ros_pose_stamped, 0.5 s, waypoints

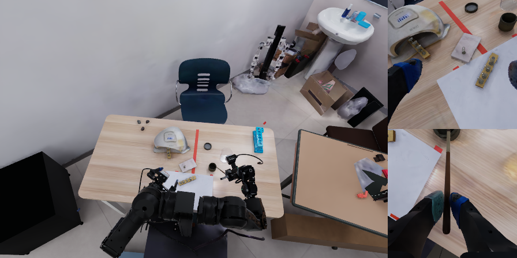R 266 -181 140, 24 33 -91, 52 -84 -16, 6. L 205 128 195, 81 -39 -44, -49 -86 -13, 94. Camera -160 -11 1254, 53 3 -85, 11 -99 3
right_pose: {position: {x: 0.2659, y: -0.1813, z: 0.1396}, orientation: {x: -0.945, y: -0.252, z: -0.163, w: 0.128}}
right_gripper: {position: 0.0061}
left_pose: {position: {x: 0.2053, y: 0.1284, z: 0.1949}, orientation: {x: 0.809, y: -0.251, z: 0.525, w: 0.081}}
left_gripper: {position: 0.0936}

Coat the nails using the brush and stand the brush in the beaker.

right_pose: {position: {x: 0.3106, y: -0.1765, z: 0.1749}, orientation: {x: -0.936, y: -0.317, z: -0.010, w: 0.149}}
right_gripper: {position: 0.0000}
